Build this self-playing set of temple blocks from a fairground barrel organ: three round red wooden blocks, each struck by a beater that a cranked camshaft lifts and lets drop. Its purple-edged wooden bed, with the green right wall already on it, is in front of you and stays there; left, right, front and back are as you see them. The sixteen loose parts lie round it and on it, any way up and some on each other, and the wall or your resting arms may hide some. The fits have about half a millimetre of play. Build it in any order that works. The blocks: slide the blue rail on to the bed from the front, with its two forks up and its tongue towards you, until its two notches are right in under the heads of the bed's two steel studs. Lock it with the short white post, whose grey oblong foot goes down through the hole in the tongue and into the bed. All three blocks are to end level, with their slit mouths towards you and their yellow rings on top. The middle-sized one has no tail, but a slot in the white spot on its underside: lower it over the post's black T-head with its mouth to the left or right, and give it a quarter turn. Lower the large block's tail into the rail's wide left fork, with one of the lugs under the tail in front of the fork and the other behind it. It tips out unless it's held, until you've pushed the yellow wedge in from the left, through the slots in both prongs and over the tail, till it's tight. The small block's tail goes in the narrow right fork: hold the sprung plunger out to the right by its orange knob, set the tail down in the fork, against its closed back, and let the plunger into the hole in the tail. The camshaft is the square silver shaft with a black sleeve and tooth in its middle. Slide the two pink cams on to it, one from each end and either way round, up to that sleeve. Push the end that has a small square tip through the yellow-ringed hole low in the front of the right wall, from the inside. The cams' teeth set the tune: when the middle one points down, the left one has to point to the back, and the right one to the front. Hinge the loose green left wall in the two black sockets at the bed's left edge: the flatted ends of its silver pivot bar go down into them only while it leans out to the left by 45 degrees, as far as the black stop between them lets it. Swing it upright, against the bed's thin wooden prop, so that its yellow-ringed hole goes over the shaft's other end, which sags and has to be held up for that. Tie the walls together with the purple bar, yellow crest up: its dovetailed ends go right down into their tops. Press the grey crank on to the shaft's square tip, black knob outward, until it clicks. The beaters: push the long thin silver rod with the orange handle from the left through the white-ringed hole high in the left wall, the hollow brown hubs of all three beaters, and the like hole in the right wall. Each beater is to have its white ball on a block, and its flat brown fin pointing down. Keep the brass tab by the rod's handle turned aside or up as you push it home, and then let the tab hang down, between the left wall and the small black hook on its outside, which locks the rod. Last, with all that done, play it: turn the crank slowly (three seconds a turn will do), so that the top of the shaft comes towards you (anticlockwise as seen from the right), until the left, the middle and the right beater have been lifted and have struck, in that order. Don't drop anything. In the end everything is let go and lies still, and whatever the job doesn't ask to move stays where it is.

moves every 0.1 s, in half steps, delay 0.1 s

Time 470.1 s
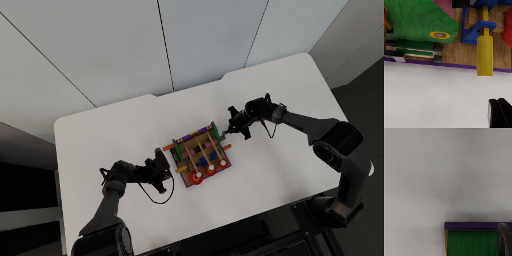C573 R545712311477597489543500410013 L480711264556583504549471418000

R514508471
R515512469
R515518469
R513524468
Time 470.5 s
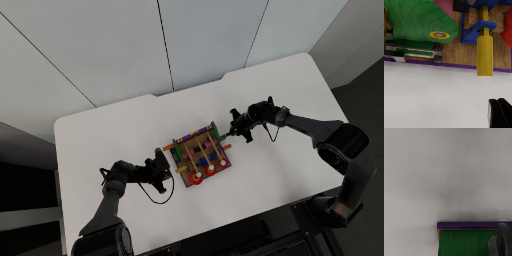C573 R546712308476597490542501409013 L480711264556583504549471418000

R512528470
R512534472
R510538476
R506538487
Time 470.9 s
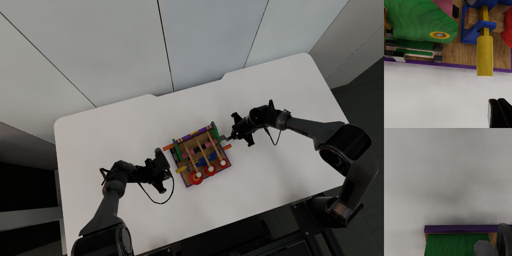C573 R548714304477597488542499409013 L480711264556583504549471418000

R503540491
R501540498
R499534504
R498524506
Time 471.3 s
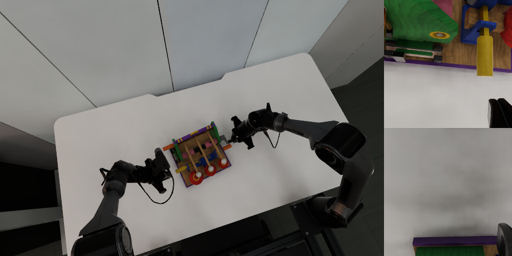C573 R549719302478597486543497410013 L480711264556583504549471418000

R497520509
R496518511
R495518513
R495516515
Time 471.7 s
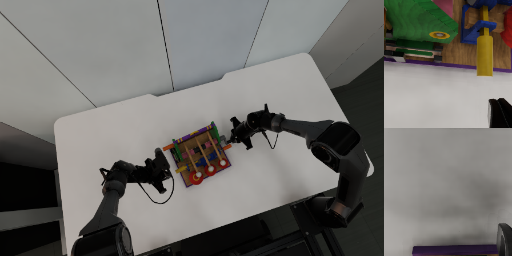C573 R548722303478597487542497409013 L480711264556583504549471418000

R495514515
R496510511
R497506508
R498504506
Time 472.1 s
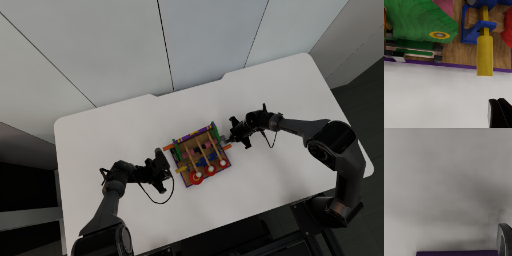C573 R548724304478597487542497409013 L480711264556583504549471418000

R500504506
R498504506
R498504506
R498502506
R500504506
R501502503500500500490
R502500501
R502500501500500500524
R501500503502500501524
R503502503502500501518
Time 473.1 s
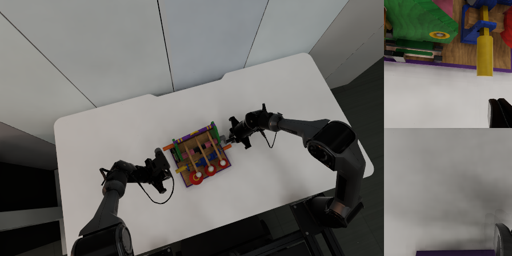C573 R547724304478597487543498410026 L480711264556583504549471418000

R512504508
R515504511
R515504511
R513504511
R513504506
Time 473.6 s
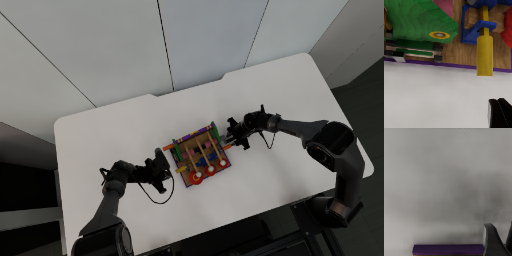C573 R546724303477596487544498410036 L480711264556583504549471418000

R511502504
R506502500
R504502499
hold
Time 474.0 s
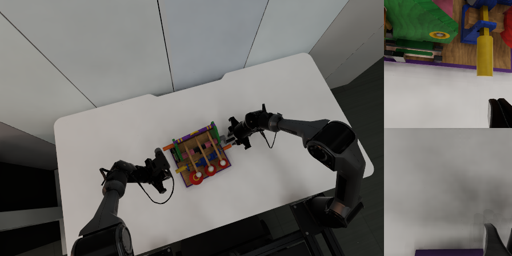C573 R547724304477597487543498410036 L480711264556583504549471418000

R502490501
R504480501
R509462505
R513446506
R515438505
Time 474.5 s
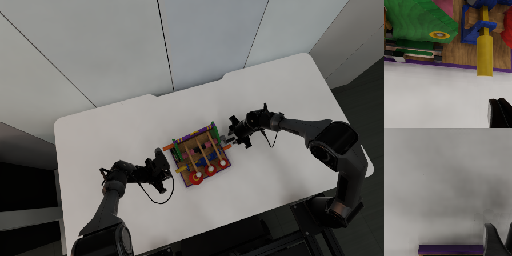C573 R548721305477597488543499410036 L480711264556583504549471418000

R518436504
R513456500
R506476500
R502488501
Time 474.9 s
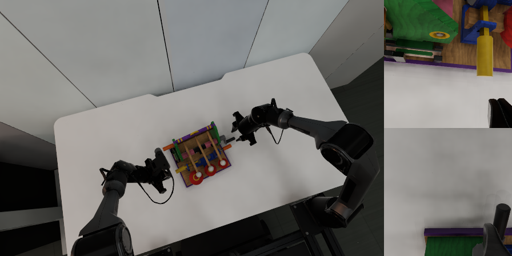C573 R550713306477596488543499410036 L480711264556583504549471418000

R502490501
R500490500
R500492500
R499492502
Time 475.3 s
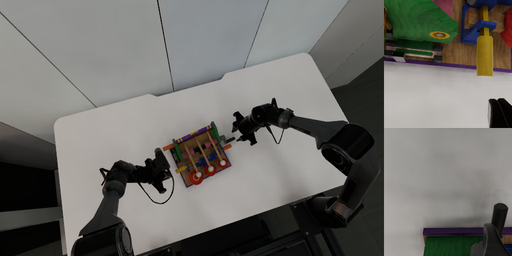C573 R550713305477597487543498410036 L480711264556583504549471418000

R499494504
R499496504
R497496503
hold
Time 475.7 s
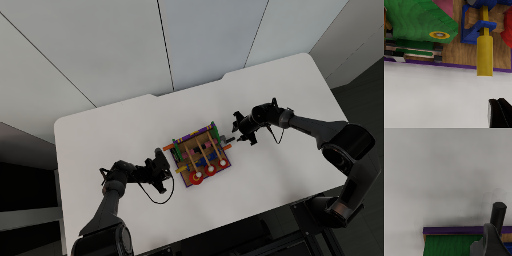C573 R550712305477597487543498410036 L480711263556583504549471418000

hold
hold
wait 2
L493492496500500500520
L485486493500500500520
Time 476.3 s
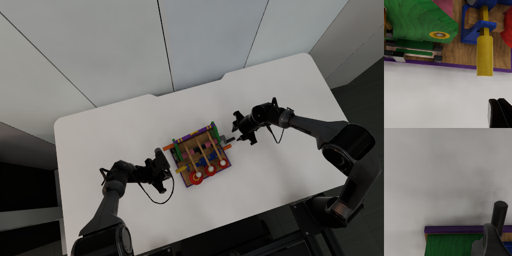C573 R550712306477597487543498410036 L480711264556583504549471418003

L482480490500500500529
L481478487498500499517
L488484492498500499508
L496492494
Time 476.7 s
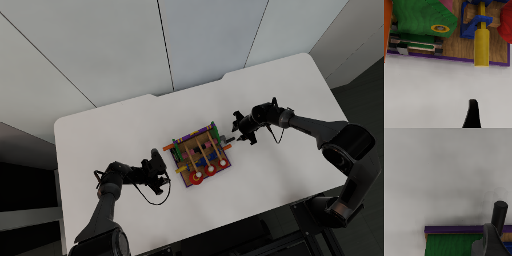C573 R550712306477597487543498410036 L477708262556583504550471418034

hold
hold
hold
hold
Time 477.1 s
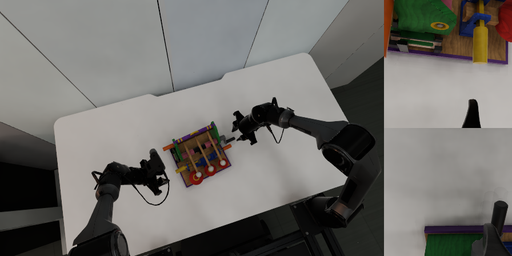C573 R550712306477597487543498410036 L477708262556583504550470419035

hold
hold
hold
hold
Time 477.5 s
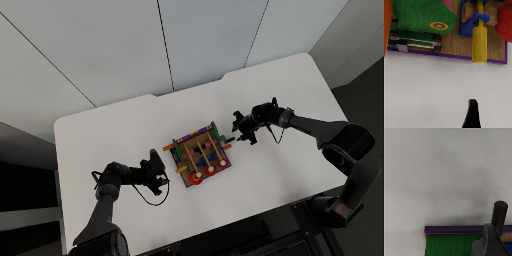C573 R550712306477597487543498410036 L477707262556583504550470419035

hold
hold
hold
hold
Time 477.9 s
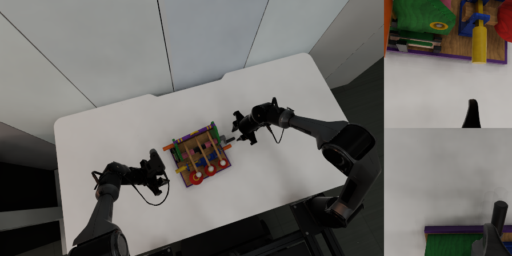C573 R550712306477597487543498410036 L477707262556583504550470419035

hold
hold
hold
hold
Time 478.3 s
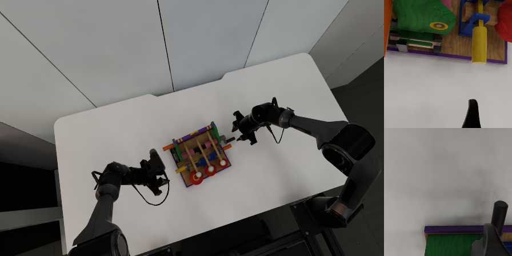C573 R550712306477597487543498410036 L477707262556583504550470419035

done
